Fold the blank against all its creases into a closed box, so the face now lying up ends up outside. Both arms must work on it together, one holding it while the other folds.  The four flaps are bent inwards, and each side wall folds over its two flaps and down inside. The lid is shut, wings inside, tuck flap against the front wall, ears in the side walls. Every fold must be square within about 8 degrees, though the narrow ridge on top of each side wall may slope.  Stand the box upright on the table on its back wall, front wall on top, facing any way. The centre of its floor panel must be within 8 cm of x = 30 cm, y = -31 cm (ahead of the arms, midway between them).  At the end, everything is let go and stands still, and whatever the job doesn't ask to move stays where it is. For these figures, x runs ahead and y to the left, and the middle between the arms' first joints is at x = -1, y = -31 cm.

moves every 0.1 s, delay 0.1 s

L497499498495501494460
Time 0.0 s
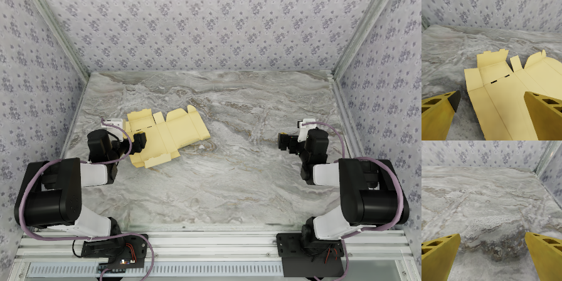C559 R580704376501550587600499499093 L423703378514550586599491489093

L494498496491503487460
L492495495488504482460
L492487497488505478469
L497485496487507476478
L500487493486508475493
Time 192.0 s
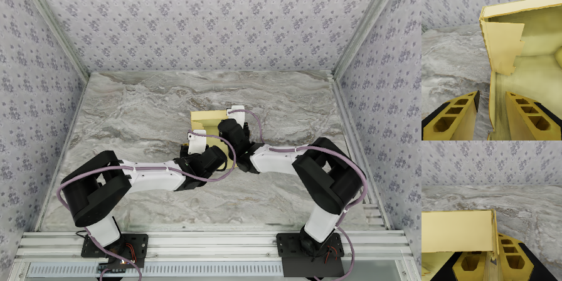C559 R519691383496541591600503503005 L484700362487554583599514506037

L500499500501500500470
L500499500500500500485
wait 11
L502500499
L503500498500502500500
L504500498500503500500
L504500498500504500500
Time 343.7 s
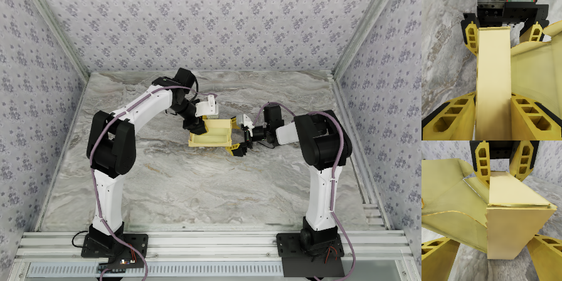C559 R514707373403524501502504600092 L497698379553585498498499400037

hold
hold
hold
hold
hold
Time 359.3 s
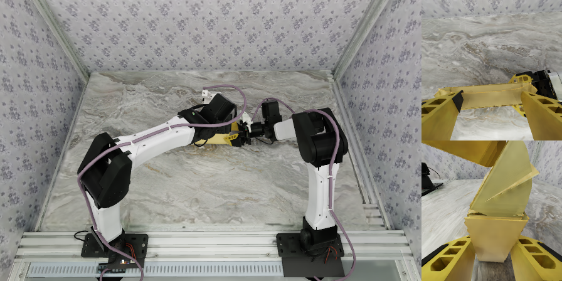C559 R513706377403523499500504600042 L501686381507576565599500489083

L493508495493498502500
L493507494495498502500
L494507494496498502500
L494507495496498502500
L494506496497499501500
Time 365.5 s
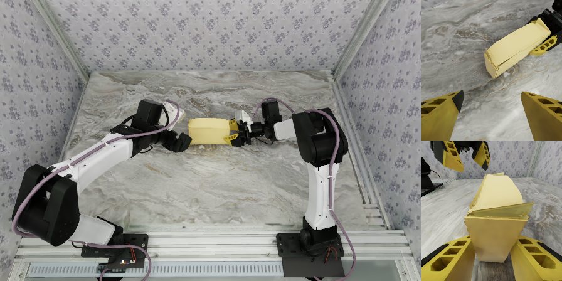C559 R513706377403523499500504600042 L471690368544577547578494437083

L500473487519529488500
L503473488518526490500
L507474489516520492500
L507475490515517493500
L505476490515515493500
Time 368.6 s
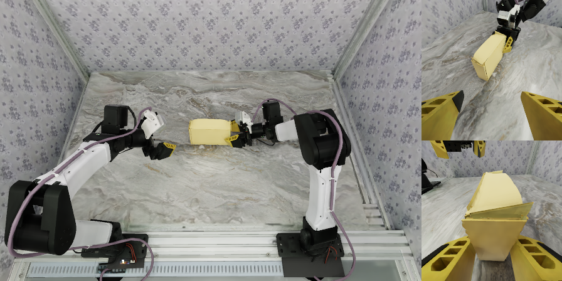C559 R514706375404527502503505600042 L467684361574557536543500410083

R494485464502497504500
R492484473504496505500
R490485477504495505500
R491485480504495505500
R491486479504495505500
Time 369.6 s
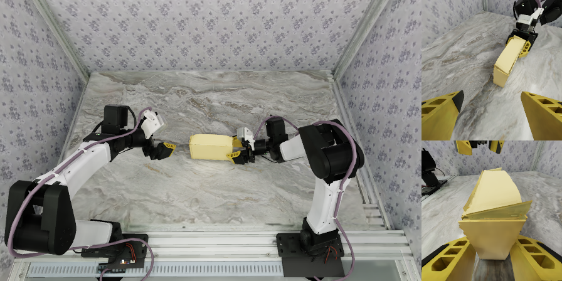C559 R515707359404529504506505600041 L467684361574557536543500410083

R492492486502495505500
R492494486501495505500
R492494487500495505500
R493494488500495504500
R493494489499494504500
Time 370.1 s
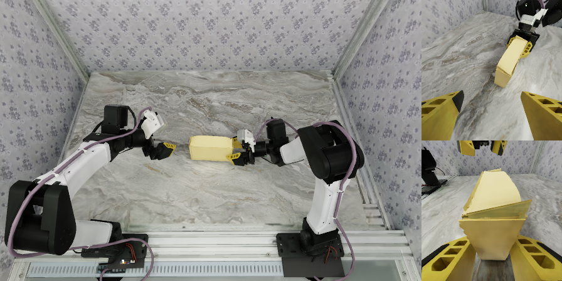C559 R515706358404527505506502600041 L467684361574557536543500410083

R493494489499494504500
R493494490499494504500
R493494490499494504500
R494494490499495504500
R496494493500496504500
R498494496501497503500
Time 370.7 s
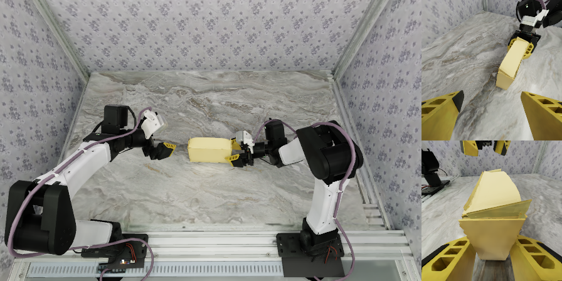C559 R514706356404527503504504600041 L467684361574557536543500410083

R499494499502497503500
R499495501502498502500
R499496502
R500498503
R500498504
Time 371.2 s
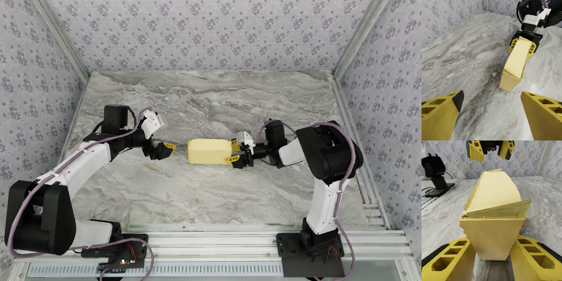C559 R513705354403524500501505600041 L467684361574557536543500410083

R500499504
R500499503
R500499503
R499499503
R499499503
R500500502
hold
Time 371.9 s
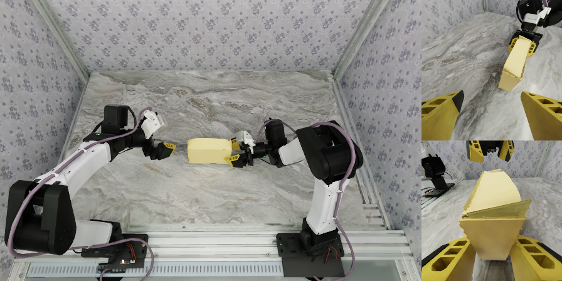C559 R513705355403523500501504600041 L467684361574557536543500410083

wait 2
R500502500
R500503500
R500504500
R500505500
R500506500
R500506501
R500505501
R500505501
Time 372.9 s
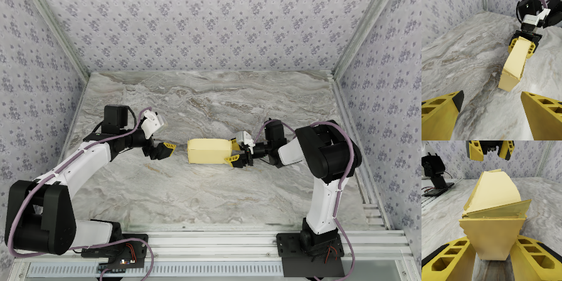C559 R513705355403523500501504600041 L467684361574557536544500410083

R500504501
R500503501
R500503500
R500502500
R501502500
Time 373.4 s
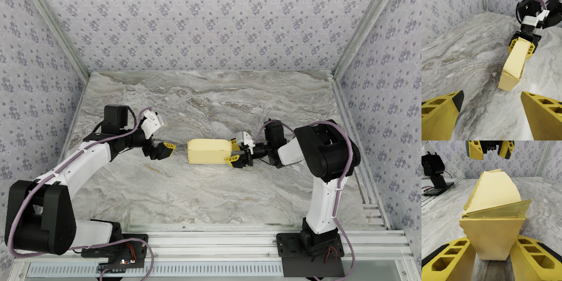C559 R513706355403523500501503600041 L467684361574557536544500410083

R501503500
R501503500
R500502500
R500502500
R501502500
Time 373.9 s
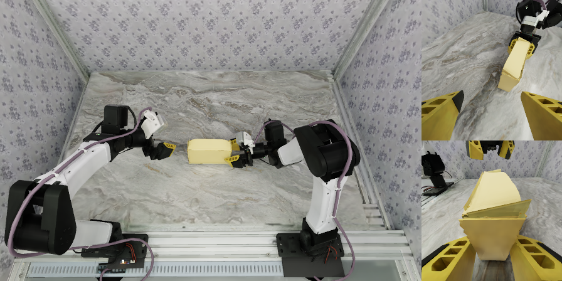C559 R513706355403523500501503600041 L467684361574557536544500410083

R501502500
R500502499
R500502499
R500502499
R500500500500500500500
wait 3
R500500500500500500528
R500500500500500500528
R500499500500500500516
hold
hold
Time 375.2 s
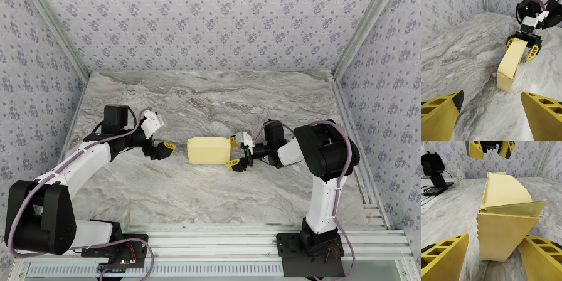C559 R513707355403523500501503600069 L467684361574557536544500410083

hold
R508497500
R516495500
R522493498
R527489498
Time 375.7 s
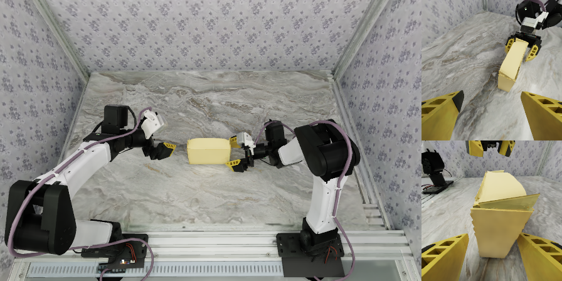C559 R515708355403525500501503600069 L467684361574557536544500410083

R525481497501498502500
R522476496501497503500
R520473495501496503500
R519472493500496503500
R519471492499496503500
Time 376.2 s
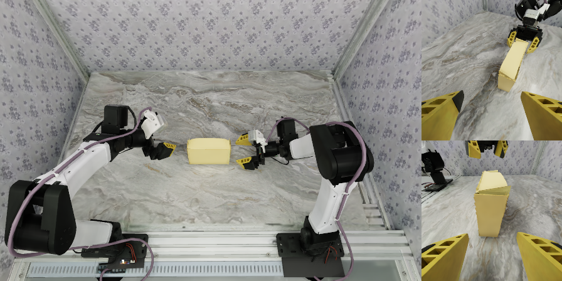C559 R524705357404526503503501600069 L467684361574557536544500410083

R519471490498497504500
R513476489497497504500
R507481488497497504500
R502484489497497504500
R501484492498498505500
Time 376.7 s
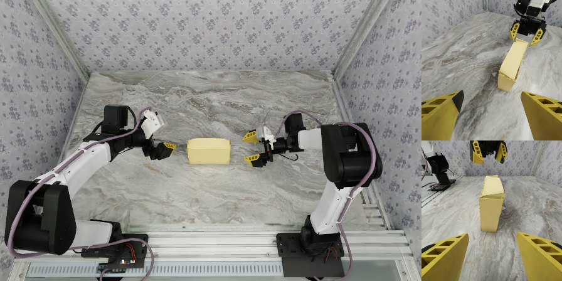C559 R530701357404527501501501600069 L467684361574557536544500410083

R500483495499499505500
R500483496499499505500
R501485498500500504500
R501490498
R501495500
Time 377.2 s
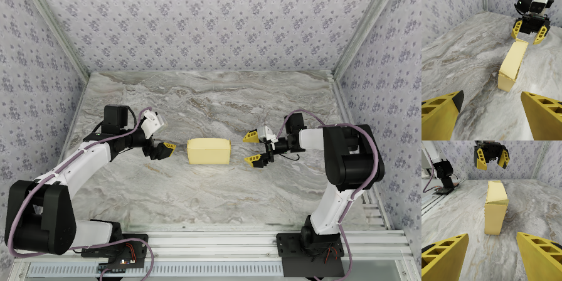C559 R530697355403524499500501600069 L467684361574557536544500410083

hold
hold
hold
hold
hold
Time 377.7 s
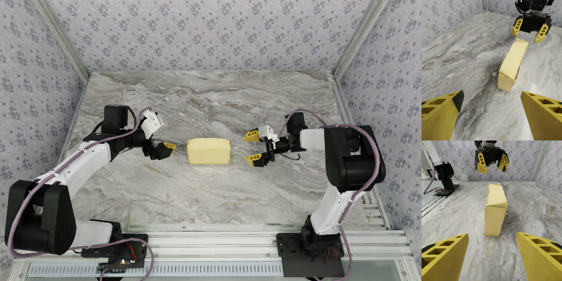C559 R530696355403523500500501600069 L467684361574557536544500410083

hold
hold
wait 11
R500502499
R500502499
hold
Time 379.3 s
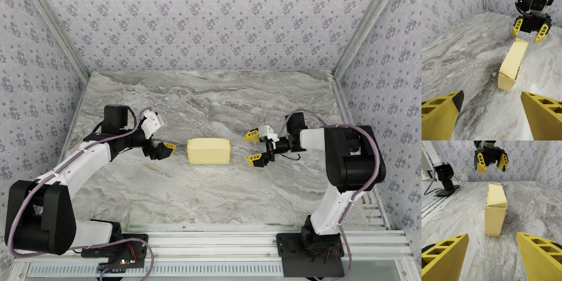C559 R530696355403523500500502600069 L467684361574557536544500410083

hold
hold
hold
hold
hold
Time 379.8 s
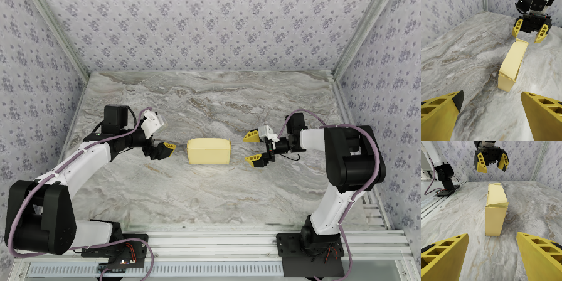C559 R530697355403523500500502600069 L467684361574557536544500410083

done
